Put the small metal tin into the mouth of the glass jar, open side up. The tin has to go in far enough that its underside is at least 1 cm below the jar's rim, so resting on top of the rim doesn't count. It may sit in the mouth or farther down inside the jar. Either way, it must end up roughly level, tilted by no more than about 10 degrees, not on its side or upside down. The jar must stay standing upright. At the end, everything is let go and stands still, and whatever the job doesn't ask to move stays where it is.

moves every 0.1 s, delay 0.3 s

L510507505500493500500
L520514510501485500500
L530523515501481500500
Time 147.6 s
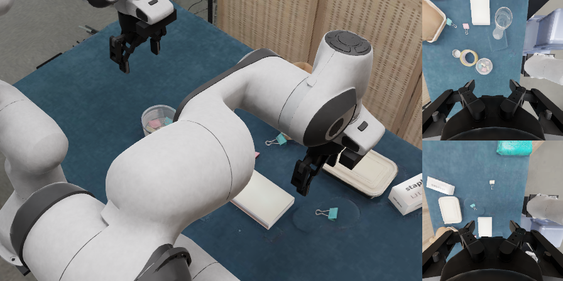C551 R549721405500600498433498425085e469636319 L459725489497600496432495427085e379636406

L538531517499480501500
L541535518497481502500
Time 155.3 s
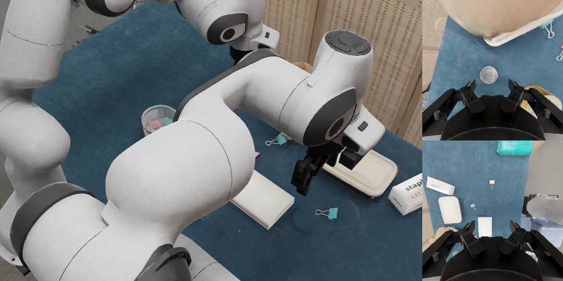C551 R549721405500600498433498425085e469636319 L520785532499600501471501404080e443654475

L512509505499502498494
L510509505
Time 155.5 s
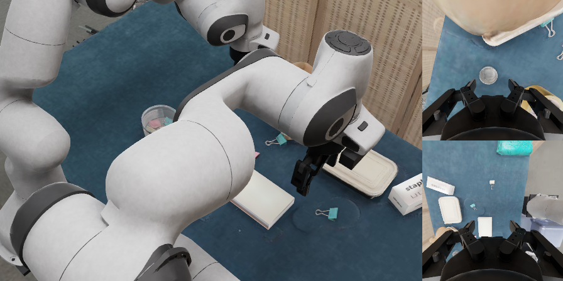C551 R549721405500600498433498425085e469636319 L520786531498600501470500405080e444654475

L507508504
L504505503
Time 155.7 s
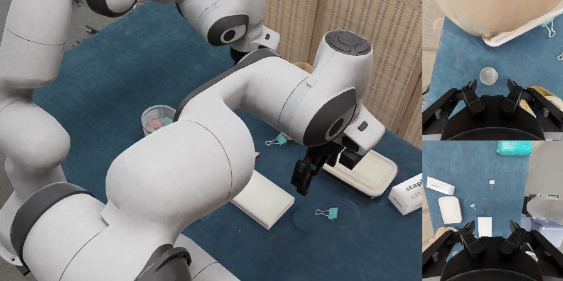C551 R549721405500600498433498425085e469636319 L521786532499600501469500405075e444655475

L502502501
hold
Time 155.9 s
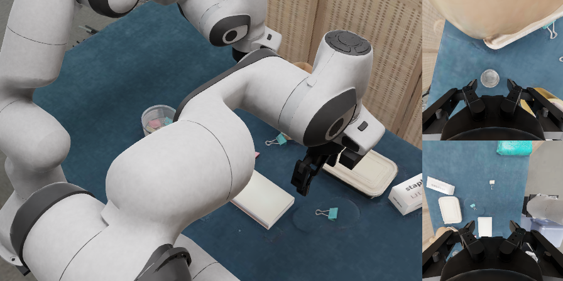C551 R549721405500600498433498425085e469636319 L522788532500600500468500405074e445656477

L500499498
L499500498
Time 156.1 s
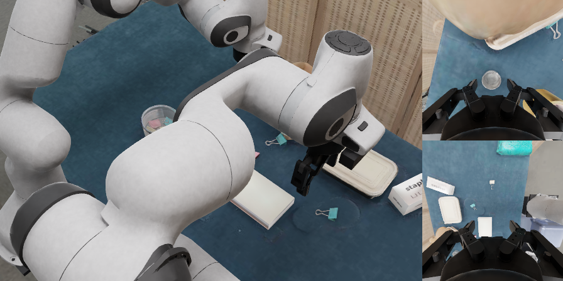C551 R549721405500600498433498425085e469636319 L523789533500600500468500405073e445658478

L498502499500500500495
L498503499500500500495
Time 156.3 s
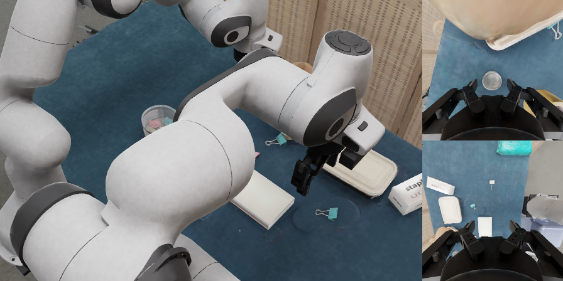C551 R549721405500600498433498425085e469636319 L523789533500600500468500405073e445658478

L498503499500500500460
L498503499500500500460
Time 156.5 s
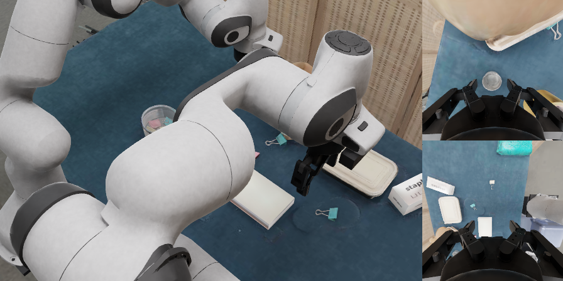C551 R549721405500600498433498425085e469636319 L524789533500600499468500405073e445658478

L498502499500500500460
L499501500501500500460
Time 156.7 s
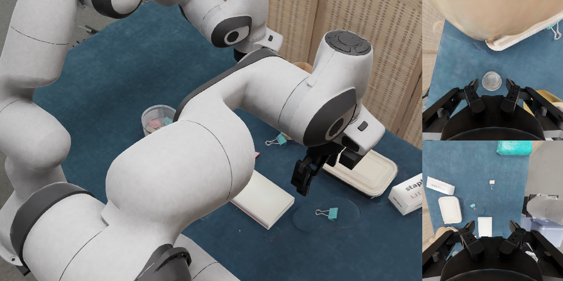C551 R549721405500600498433498425085e469636319 L524789533500600499468499405069e445658478

L498502499500500500460
L498502499501500500460
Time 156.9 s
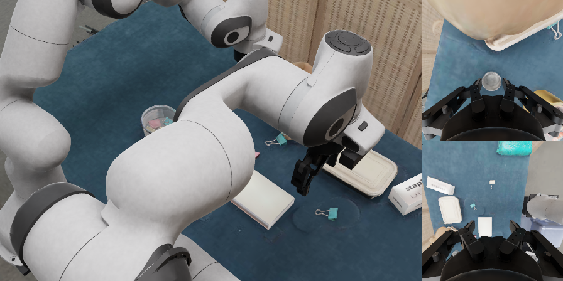C551 R549721405500600498433498425085e469636319 L524790533500600499468499405049e445658478

L498502499501500500460
L498502499
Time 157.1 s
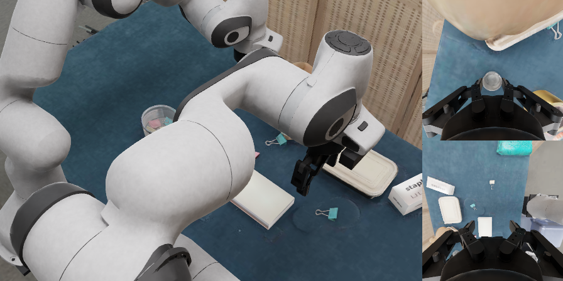C551 R549721405500600498433498425085e469636319 L524790533500600499468499405047e445658478

L498502499
L498502499
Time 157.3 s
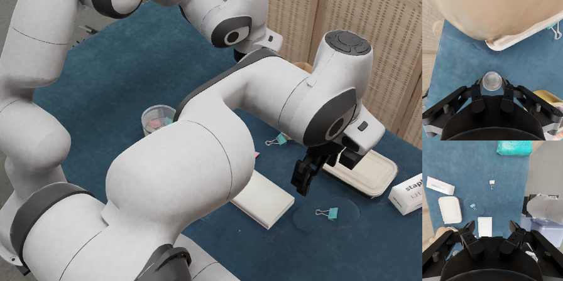C551 R549721405500600498433498425085e469636319 L524790533500600499468499405047e445658478

L498502499
L498502499
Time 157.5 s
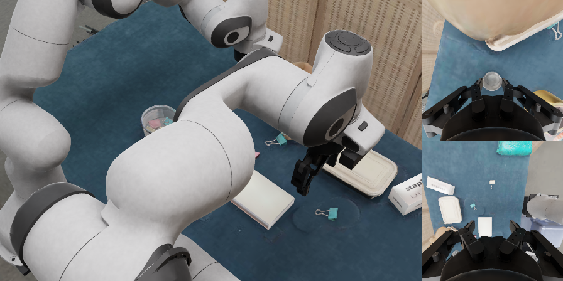C551 R549721405500600498433498425085e469636319 L524790533500600500468500405047e445658478

L498502499
L498501499
L498501499
L498502499
L498501499
L498501499
L498501499
L497495498
L497488498
L496472494
L494456490
L489438478
L483425465
L482437466
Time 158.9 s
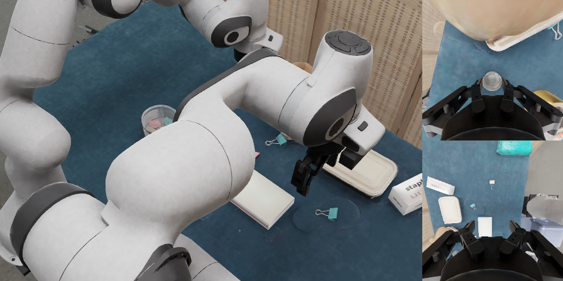C551 R549721405500600498433498425085e469636319 L524789533501600500468500405047e445658478

L477439456497498501490
L474443448497497501490
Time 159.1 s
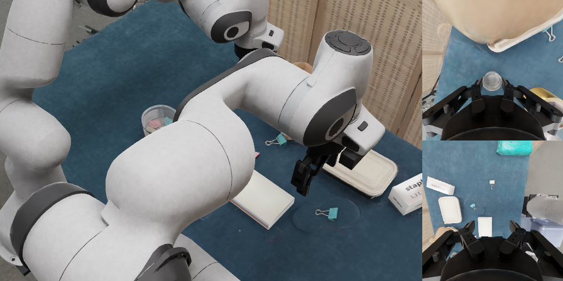C551 R549721405500600498433498425085e469636319 L524782533501600502467502406047e443654475

L470446438496497501490
L475458449497497501490
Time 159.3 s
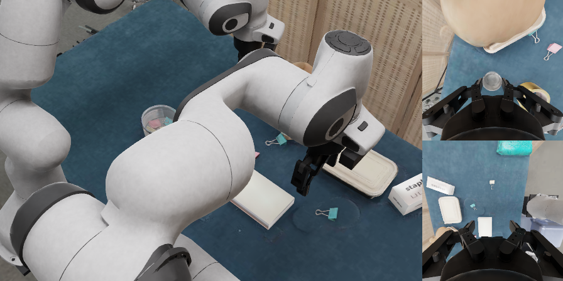C551 R549721405500600498433498425085e469636319 L523775530501600503466503406047e440650471

L473457445497497500490
L473462447497496500490
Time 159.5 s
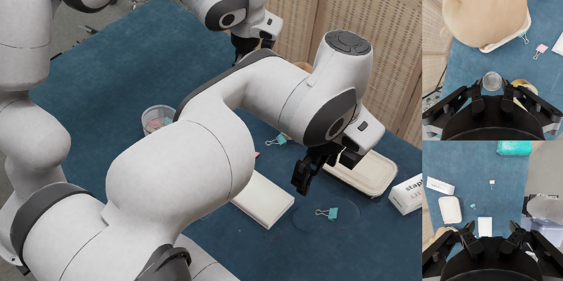C551 R549721405500600498433498425085e469636319 L521768525500600503466503406047e437645466

L473465444497496500490
L473466443497497501490
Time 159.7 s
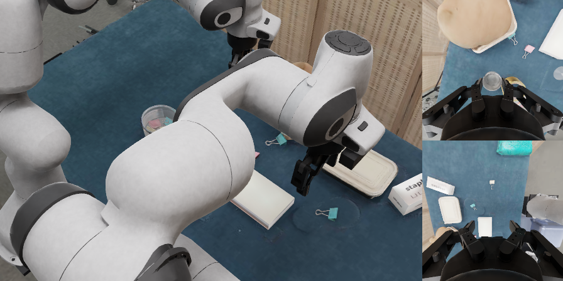C551 R549721405500600498433498425085e469636319 L518761517500600502465502406047e432639459

L478473455498497501490
L478475455498497500490
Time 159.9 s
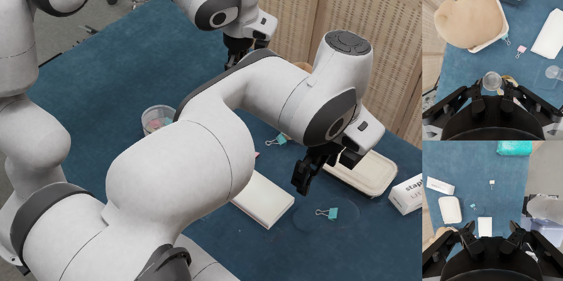C551 R549721405500600498433498425085e469636319 L515757511500600502465502406047e428636454

L478476453498496500490
L476476448497496500490
